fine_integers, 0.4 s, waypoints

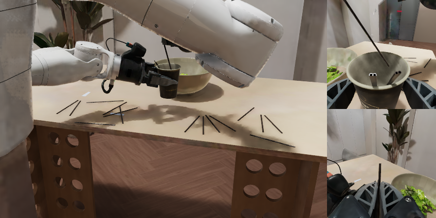R 522 -179 215, 60 76 -25, 79 -61 1, 3. L 511 -198 104, 45 -86 -25, -89 -46 0, 63. Camera -513 -510 450, 88 29 -38, 31 -95 0
52247,-17909,21458,-19092,-9452,-14938,304,51144,-19781,10364,17830,-10824,13750,6328

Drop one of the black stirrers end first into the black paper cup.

52042,-17965,19643,-19103,-9417,-14876,44,51125,-19809,10364,17837,-10813,13759,5304
